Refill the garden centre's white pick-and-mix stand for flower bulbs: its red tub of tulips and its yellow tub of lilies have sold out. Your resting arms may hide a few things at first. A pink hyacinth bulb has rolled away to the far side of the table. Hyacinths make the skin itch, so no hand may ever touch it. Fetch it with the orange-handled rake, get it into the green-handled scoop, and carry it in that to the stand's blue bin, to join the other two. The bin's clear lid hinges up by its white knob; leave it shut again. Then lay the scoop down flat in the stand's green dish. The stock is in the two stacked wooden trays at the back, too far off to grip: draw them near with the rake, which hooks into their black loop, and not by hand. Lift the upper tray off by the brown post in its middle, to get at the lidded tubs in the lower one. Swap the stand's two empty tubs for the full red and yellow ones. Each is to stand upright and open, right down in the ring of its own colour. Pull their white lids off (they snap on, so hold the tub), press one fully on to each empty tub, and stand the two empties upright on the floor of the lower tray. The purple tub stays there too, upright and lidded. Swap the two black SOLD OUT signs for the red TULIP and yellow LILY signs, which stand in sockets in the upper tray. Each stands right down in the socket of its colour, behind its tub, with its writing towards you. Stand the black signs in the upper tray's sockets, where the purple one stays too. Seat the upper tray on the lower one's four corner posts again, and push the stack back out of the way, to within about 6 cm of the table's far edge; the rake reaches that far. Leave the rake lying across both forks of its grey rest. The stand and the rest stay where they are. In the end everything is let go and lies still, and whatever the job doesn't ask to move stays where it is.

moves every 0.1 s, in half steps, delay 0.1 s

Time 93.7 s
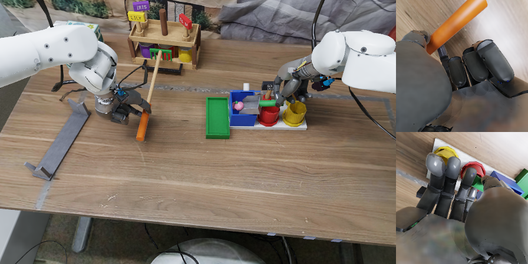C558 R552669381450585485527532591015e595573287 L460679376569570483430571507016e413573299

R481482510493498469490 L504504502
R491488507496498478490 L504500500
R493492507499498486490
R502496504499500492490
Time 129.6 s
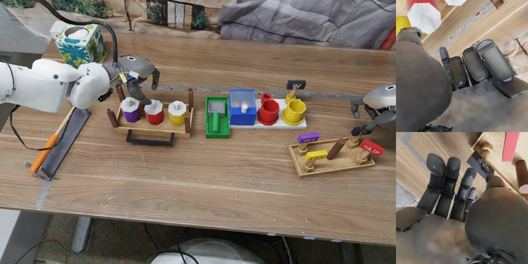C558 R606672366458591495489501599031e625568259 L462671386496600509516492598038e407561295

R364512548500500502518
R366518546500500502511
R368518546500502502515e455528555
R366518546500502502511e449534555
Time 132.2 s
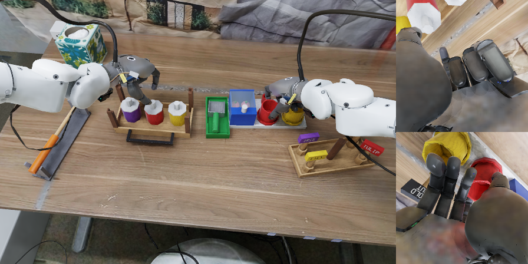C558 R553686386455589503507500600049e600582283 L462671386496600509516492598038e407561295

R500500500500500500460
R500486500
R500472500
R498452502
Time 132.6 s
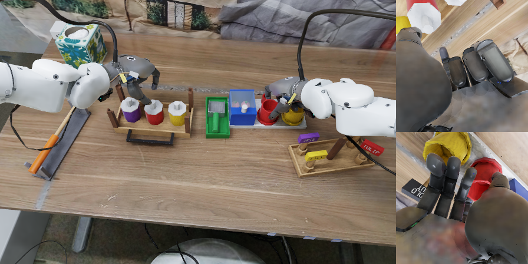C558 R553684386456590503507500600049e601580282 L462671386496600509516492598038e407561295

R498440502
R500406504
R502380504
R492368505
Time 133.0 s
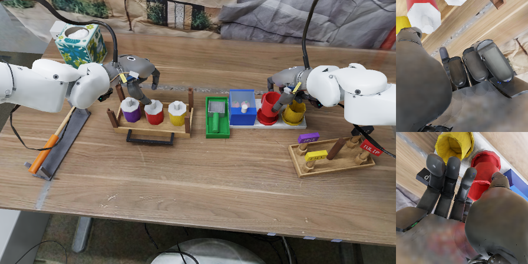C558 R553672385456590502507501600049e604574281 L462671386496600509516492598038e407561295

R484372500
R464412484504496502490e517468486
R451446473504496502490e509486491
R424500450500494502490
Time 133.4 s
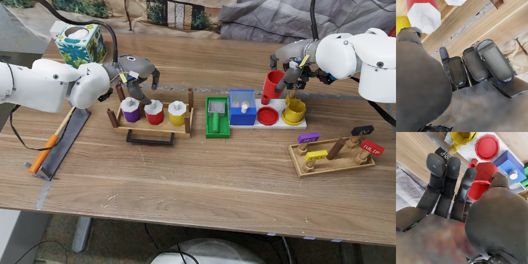C558 R548651383455589504506499600049e607565280 L462671386496600509516492598038e407561295

R405532435498492500490
R392554427498490500490
R390562425498490500490
R391566423498492500490 L502516500502498500500
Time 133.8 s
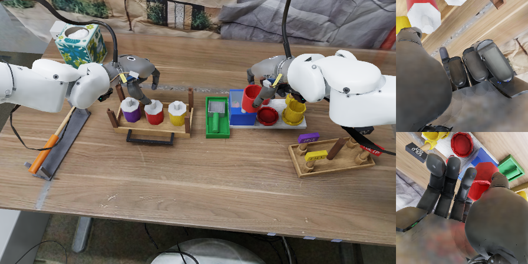C558 R530659371455589502502499600049e603569282 L462671386496600509516492598038e407562295

R389566423498492500490 L502532500502494500500
R388564423498490500490 L504546496500490500500
R388564423498490500490 L504548496500490500500
R389564423498490500490e435568517 L504536498500494500500
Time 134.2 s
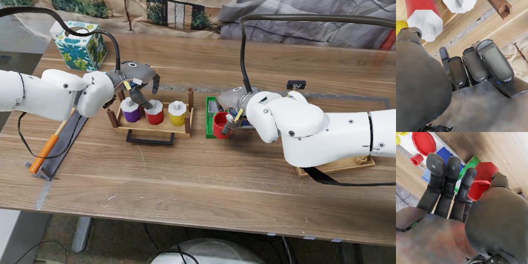C558 R510671358456590500497499600049e593578287 L463678386496599510511491599038e408565297

R389564423498492502490e429570511 L502524498
R404558429498494502490 L500508502500498500463
R420550442498494500490 L500502502500498498463
R446538463 L500498502500498500488
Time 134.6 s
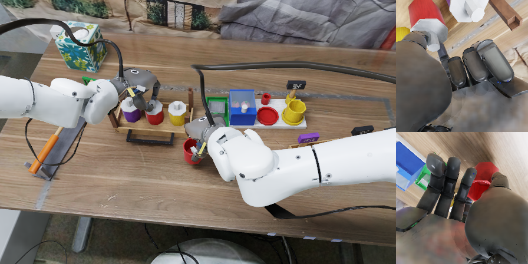C558 R491681345455589497492499600049e581588289 L463681386496599509509491599014e410568297

R465530475 L500498500500500500488
R480530486 L502500500500500500488
R485532490500498500490
R493528493 L500484498
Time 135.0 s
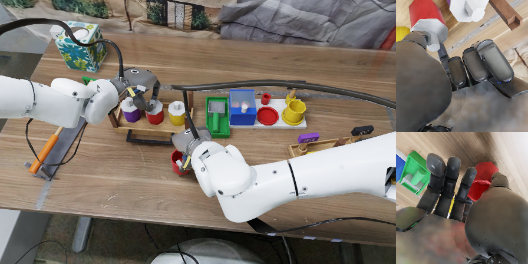C558 R486686342455589497492500600049e576593289 L463681386496599509509491599014e409567297

R498522496 L500468496
R500512500500500500530 L499452492
R500506498500500500530 L497448486
R500502500502498500525 L495464456
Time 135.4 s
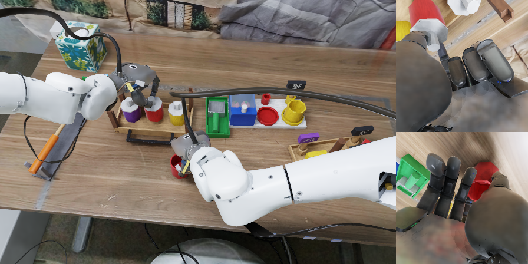C558 R486689341455589496491500600060e575595288 L463675385496599509509491599014e407564295

L493482430
R500486498 L492498398e444492447
R500470500 L492500386e439498436
R512462503501504506500 L495490396
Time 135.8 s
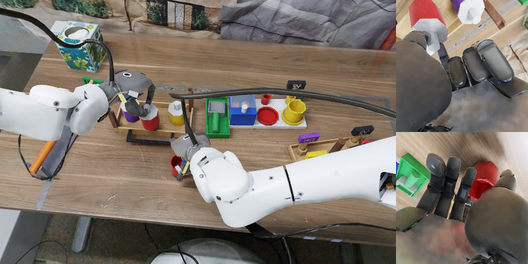C558 R485688340455589496490500600074e576595288 L461671371495599510509490599014e399559288

R524460504501508512500 L499478412
R556476498502516522500 L505462451
R576490494503520532500 L511458475
R599504488502526540500 L550460483502502500490
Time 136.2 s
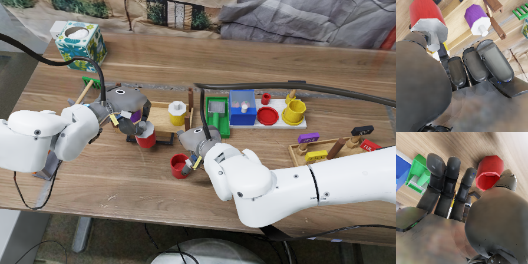C558 R491681341445584502497496600074e587596284 L461667357496600509509491599014e392557279

R605506483503528544500 L582470475502504500490
R613506482503530546500 L617484464500510498490e535512549
R617506482501530546500 L625494463500510498490e547524562
R615504486503530544500 L631500462500508498490
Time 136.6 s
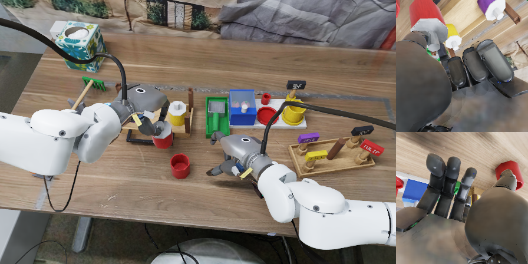C558 R510680340424563516517495599074e611604262 L476662352495599509511491599014e397557284

R611504488504528540500 L633498462502508498490
R599506488502526536500 L633498464502510498490
R597508490502524534500 L631498464502510498490
R574506492503518526500 L623510467502508498490
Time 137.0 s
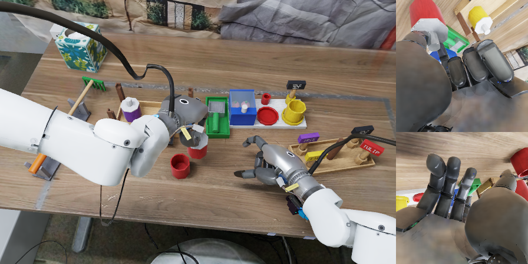C558 R531678338412535534536502593074e624603241 L502663344496599509516492598014e412565299

R558508494502514516500 L616524470502506498490
R532506495501508510500 L580548478
R522504498501504506500 L549562487500502498490
R512502499 L516562496
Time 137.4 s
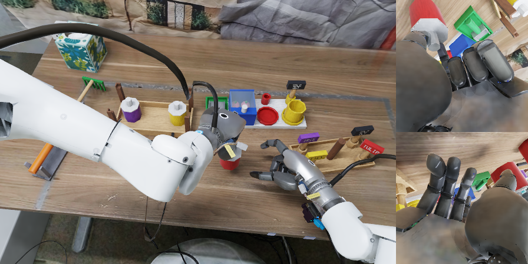C558 R538679337412526539542504591074e626601235 L519671340497599510519491598014e425576305

R506502501 L504554498
L498544500
L498540498
L500530500
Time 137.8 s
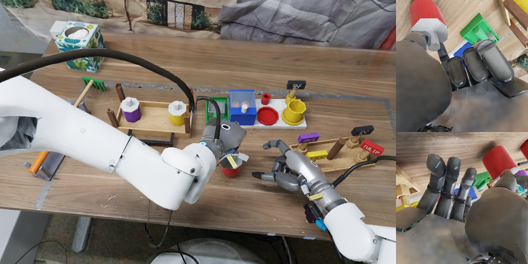C558 R539679337412527540542504591074e626601235 L520679340497599510519491598014e428582305

L500522498
L500510500
L500504500
hold
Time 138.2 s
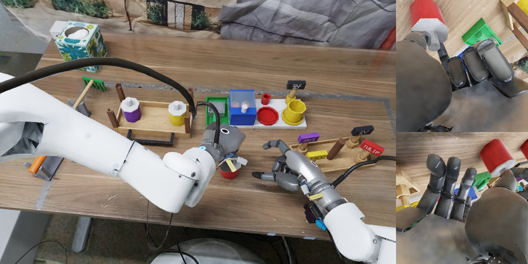C558 R539679337412526540542504591074e626601235 L520682340497599510518491598014e429584305

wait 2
R488506501
R476512502500500502500
R450524505501500506500
R432536505503500508500
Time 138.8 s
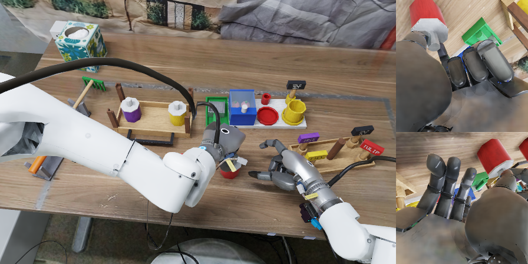C558 R535681339412524541543504590074e624605237 L520682340497599510519491598014e429584305

R430542503501500506500
R440542502
R458536506500500502500
R469532507
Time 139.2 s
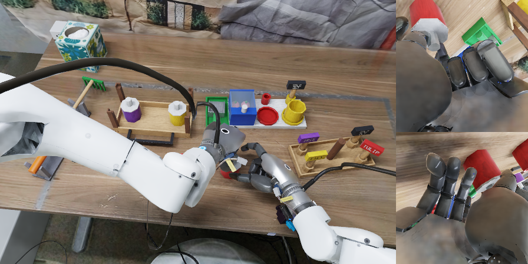C558 R523688340411521541543505590074e617613242 L520682340497599510519491598014e429584305

R482526504 Le504488504
R488516501 Le507488505
R496508498500498500460
R498504498500498500460
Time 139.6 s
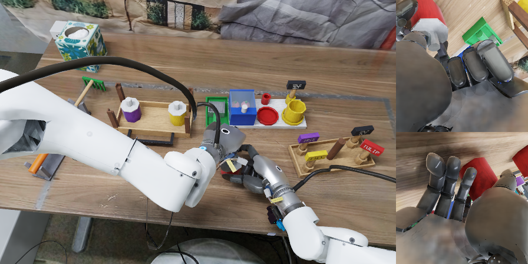C558 R521691341411521541542505590063e614616243 L520682340497599510519491598014e429583305

R502504498498500498460
R502504498498500498460
R502504498498500498460
R504504500500500498460
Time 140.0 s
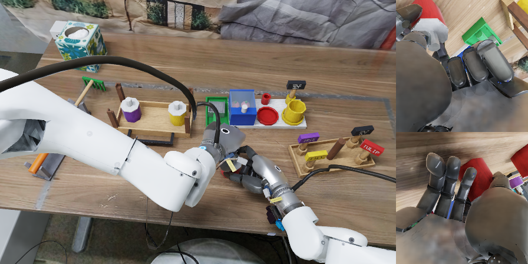C558 R520691341411521540542505591051e614616244 L520682340497599510519491598014e429583305

R504504500 L500496498
R504504500 L500492498
R504504500 L498482500
R504504500 L498474500
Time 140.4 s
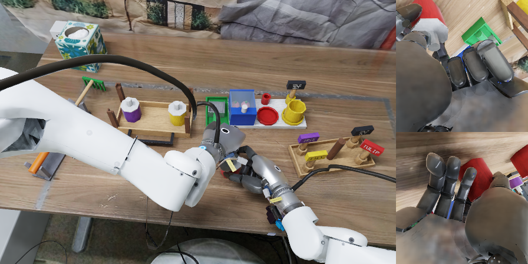C558 R520691341411521540542505591051e614616244 L520681340497599510519491598014e429582305

R504504500 L482462504
R504504500 L467450509
R502504500 L433466509500504498490
R502504500 L408488503498508498490
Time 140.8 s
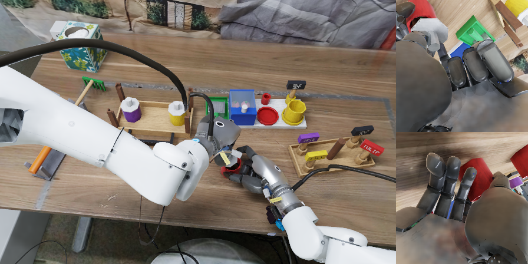C558 R520691341411521540542504591051e614616244 L514673341499599510521490597014e421574303

R502504500 L375510499494506503490
R502504500 L367512496494506503490
R502504500 L385516498494504501490
R502504500 L407520498
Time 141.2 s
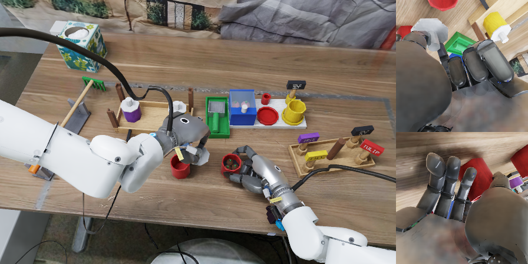C558 R520691341411521540542504591051e614616244 L495675340499600508526493596014e408565296

R502504500 L444518502
R502504500 L468516501
R502504500 L490508501
R502504500 L496502502
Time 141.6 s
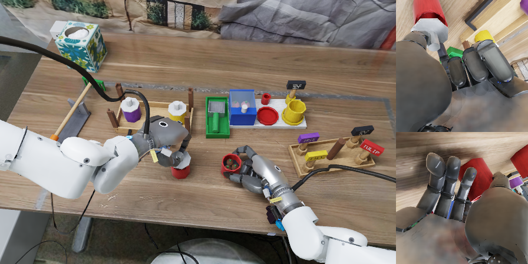C558 R520691341411521540542504591051e614616244 L485678340499600506526495597014e402562291

R502504500
R502504500 L500498504
R502504500 L500498504
R502504500
R502504500
R502504500
R502504500500500500530 L500500502500504502490
R502504500500500500530 L500502502498508502490
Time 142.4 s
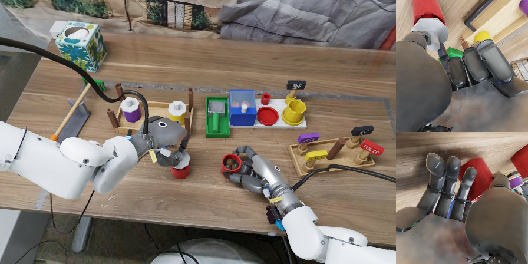C558 R520691341411521540542504591051e614616244 L485678340499600506526494596014e402562291

R502504500500500500524 L498506500498508504490
R494494499 L498506502498508504490
R496490498497496492500 L500510498498506504490
R498490498494494481500 L498512500
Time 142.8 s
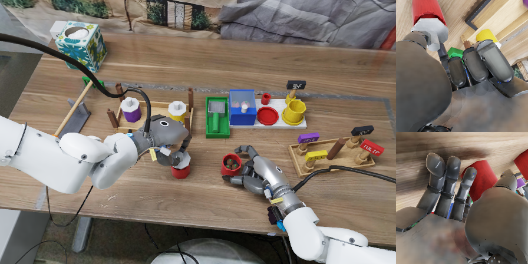C558 R521692340411523540542505591076e614616244 L485679340497600505530496595014e403561292

R502482502493490471500 L498516498
R502478504492488463500 L500518500
R502476504492488459500 L502516500e498518500
R498472504492486459500 L502516498e498518498
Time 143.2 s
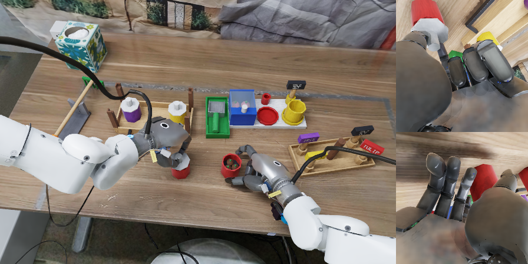C558 R523692339417546532537502593076e615611249 L484682341497600506531496595014e404563293

R488474505492484459500 L497516494
R487478509491484457500 L497514494
R481482510489484455500 L495514492
R477484512489482455500 L493514493
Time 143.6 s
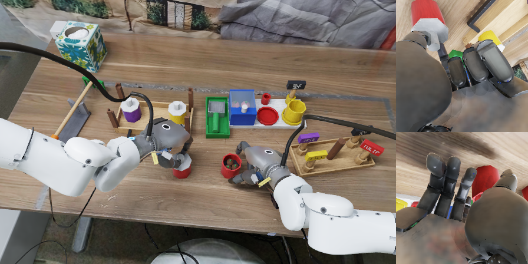C558 R524691339434572520529501596076e610605262 L485683341498600507532494595014e404565293

R477484514494484460500 L493506495
R486488516497488466500 L494500497
R491492509498492478500 L494486497
R493494509499494488500 L496472498
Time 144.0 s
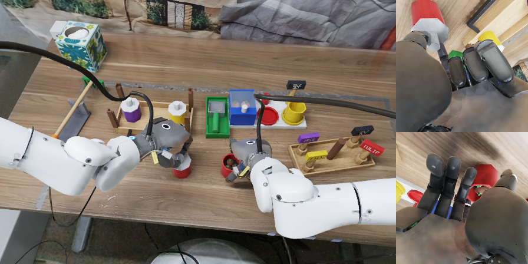C558 R521690340454588509520500598076e598598278 L484682341496600505531496595014e403563292

R499496506499498494460 L500446502
R498498504500500498460 L500430502
R496498500500500500460 L494406519500498498490
R498498500500500500460 L483390534e460446446
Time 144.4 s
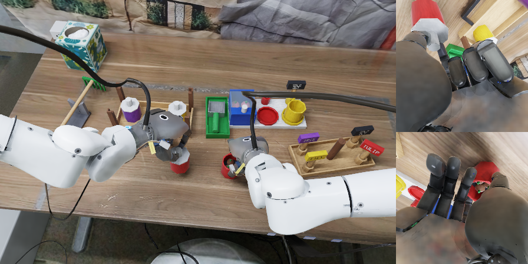C558 R521690341456590509520500598049e596596280 L484670341497600504531497595014e400556288

R498500500500498500460 L471392565502494500490e462458448
R498500500500498500460 L462406582504492500490
L454424601504490500490
L449436610502488500490
